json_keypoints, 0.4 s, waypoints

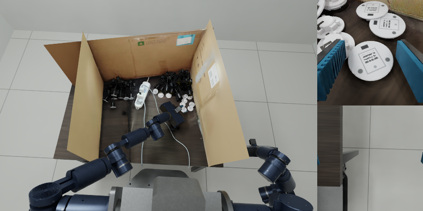R 311 -421 164, 32 2 -95, 4 -100 -1, 92. L 576 -110 20, 52 -66 -54, -79 -61 -1, 45. Camera 76 50 1221, 40 0 -92, 5 -100 2
{"right": {"points": [272.8, -423.2, 277.9, 308.5, -365.3, 164.4, 313.0, -476.7, 163.8]}, "left": {"points": [513.1, -31.2, 84.5, 550.3, -130.4, 19.5, 601.3, -90.6, 20.2]}}

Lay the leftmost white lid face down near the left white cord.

{"right": {"points": [273.2, -425.3, 278.9, 308.8, -367.4, 165.3, 313.3, -478.8, 164.7]}, "left": {"points": [511.8, -28.5, 80.7, 549.5, -127.3, 16.0, 599.0, -89.0, 16.6]}}
